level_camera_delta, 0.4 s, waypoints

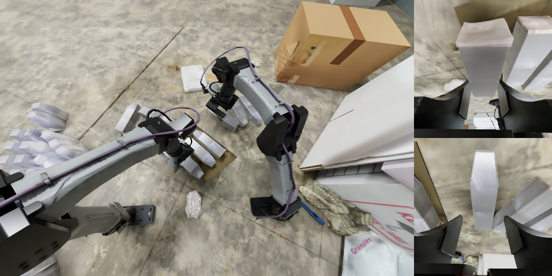R 107 531 350, -12 99 8, 58 1 81, 83. L -80 532 103, 1 100 0, 67 -1 75, 49. Camera 613, 3 93 37, 100 -3 0

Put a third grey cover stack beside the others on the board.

R500500500501500499501 L505505497499497501486
